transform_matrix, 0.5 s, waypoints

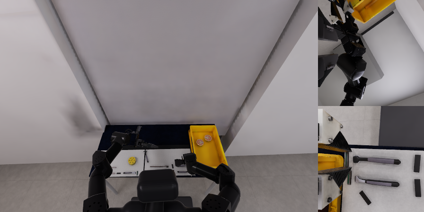R 424 -288 31, 2 -18 -98, 100 8 1, 37. L 490 20 352, -20 -98 -8, -52 3 86, 24. Camera -55 -47 1398, 69 4 -73, 2 -100 -4
right matrix: -0.081 0.997 0.021 0.424 0.979 0.083 -0.184 -0.288 -0.186 0.006 -0.983 0.031; gripper: 0.037
left matrix: 0.832 -0.516 -0.203 0.490 -0.218 0.033 -0.975 0.020 0.510 0.856 -0.085 0.352; gripper: 0.024

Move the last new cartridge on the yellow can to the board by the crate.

right matrix: -0.079 0.997 0.024 0.422 0.973 0.082 -0.214 -0.287 -0.215 0.006 -0.977 0.018; gripper: 0.049
left matrix: 0.830 -0.520 -0.203 0.490 -0.219 0.032 -0.975 0.020 0.513 0.854 -0.087 0.352; gripper: 0.025
